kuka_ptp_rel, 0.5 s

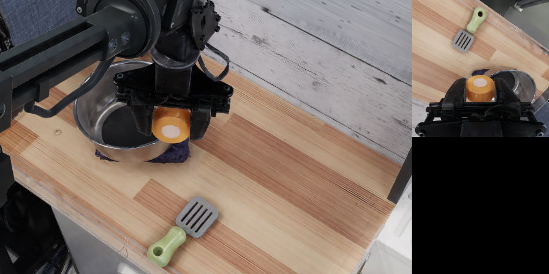R joints 9 10 15 6 66 -26, 310 55 109, -5 6 -100, -52 85 7, 34. Camera 48 -178 606, 45 33 -83, 59 -80 0

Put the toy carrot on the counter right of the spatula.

PTP_REL {A1 -11.99, A2 0.41, A3 3.31, A4 -0.43, A5 -1.87, A6 -12.32}
GRIP(21.3)
